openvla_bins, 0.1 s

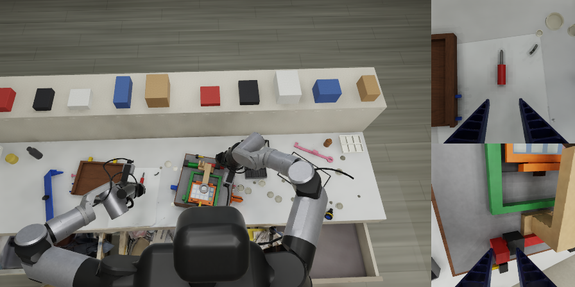R 29 101 1337, -32 36 88, -93 -29 -21, 29. L -346 185 1301, 5 -7 100, 99 10 -5, 39. Camera 1341, 1 -42 -91

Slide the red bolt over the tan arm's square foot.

128 128 128 128 128 128 70 127 128 130 130 128 129 98
